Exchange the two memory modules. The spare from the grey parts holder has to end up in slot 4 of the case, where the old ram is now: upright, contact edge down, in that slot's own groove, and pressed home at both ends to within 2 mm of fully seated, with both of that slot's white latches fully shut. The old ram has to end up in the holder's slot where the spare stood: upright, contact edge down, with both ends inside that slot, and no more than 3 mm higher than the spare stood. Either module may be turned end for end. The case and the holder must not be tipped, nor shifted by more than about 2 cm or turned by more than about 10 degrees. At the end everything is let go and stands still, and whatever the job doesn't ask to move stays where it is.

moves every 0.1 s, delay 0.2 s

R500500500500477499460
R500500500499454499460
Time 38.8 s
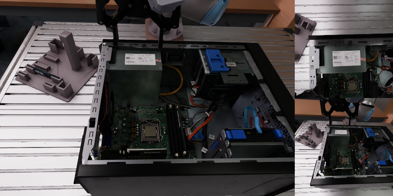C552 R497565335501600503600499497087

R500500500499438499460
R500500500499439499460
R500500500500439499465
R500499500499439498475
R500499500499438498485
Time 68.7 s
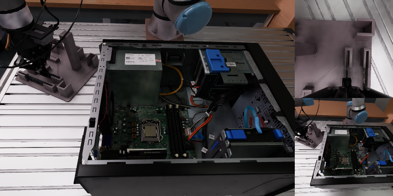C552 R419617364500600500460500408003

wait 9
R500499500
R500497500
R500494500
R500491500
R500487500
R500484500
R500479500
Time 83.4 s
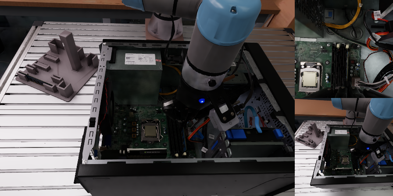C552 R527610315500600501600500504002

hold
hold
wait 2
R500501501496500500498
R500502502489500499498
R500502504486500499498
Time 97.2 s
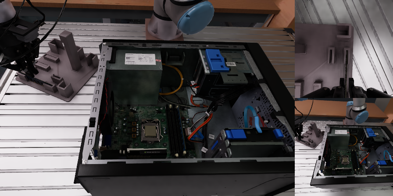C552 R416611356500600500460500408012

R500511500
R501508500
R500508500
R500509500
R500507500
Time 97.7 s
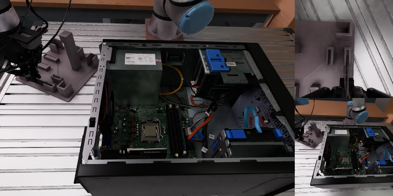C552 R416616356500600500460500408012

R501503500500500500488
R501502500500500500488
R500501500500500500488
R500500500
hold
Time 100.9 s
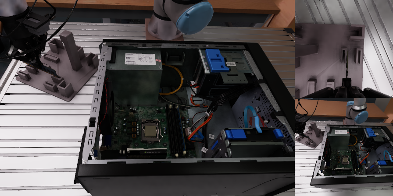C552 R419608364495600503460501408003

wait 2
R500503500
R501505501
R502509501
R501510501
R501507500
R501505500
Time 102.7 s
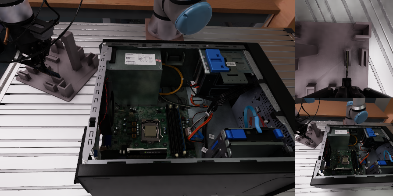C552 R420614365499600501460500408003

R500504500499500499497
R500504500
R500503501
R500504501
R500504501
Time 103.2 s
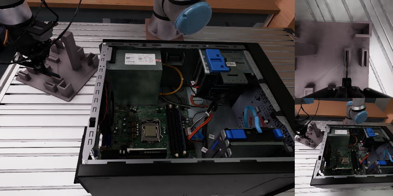C552 R420615364500600500460500408003

R501504500
R501504500
R501504500
R501504500
R501504500
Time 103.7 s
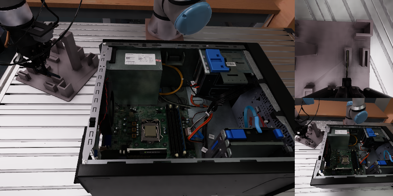C552 R420616365500600500460500408003

R501504500
R501503500
hold
hold
hold
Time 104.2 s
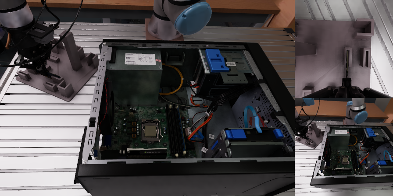C552 R420617365500600500460500408003

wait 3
R500500500500500499514
R500500500500500499510
R500498500500500500510
R499497500
R499491500
R500487500
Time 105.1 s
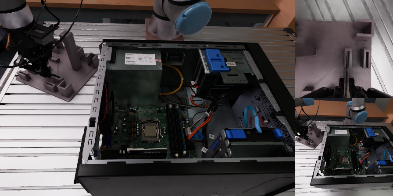C552 R420617365500600500460500408012

R499469500
R499455500
R499441500
R499439500
R499444500
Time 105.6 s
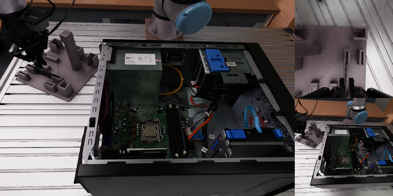C552 R420603365501600500460500408012

R499451500
R500472500
R499487500
hold
hold
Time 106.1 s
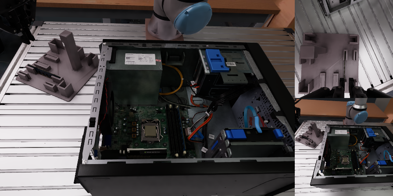C552 R420585364500600500460500408012

hold
hold
hold
hold
hold
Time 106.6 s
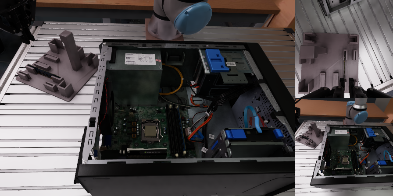C552 R420585364500600500460500408012

hold
hold
hold
hold
hold
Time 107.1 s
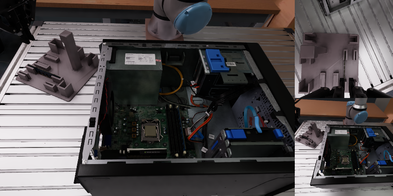C552 R420585364500600500460500408012

done
